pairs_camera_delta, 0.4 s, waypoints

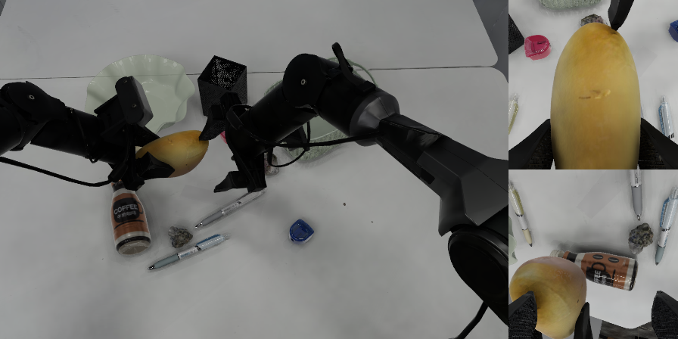R -56 -13 621, -59 39 71, 29 92 -26, 75. L -149 -21 647, 57 20 80, 40 78 -48, 51. Camera 695, 0 -51 -86

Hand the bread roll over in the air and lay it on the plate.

R: position x=+76 y=+49 z=+31 rotation rx=-0.5 ry=+5.1 rz=-18.0 grip=-1 | L: position x=-52 y=-93 z=+56 rotation rx=+0.4 ry=-9.0 rz=-11.1 grip=-11
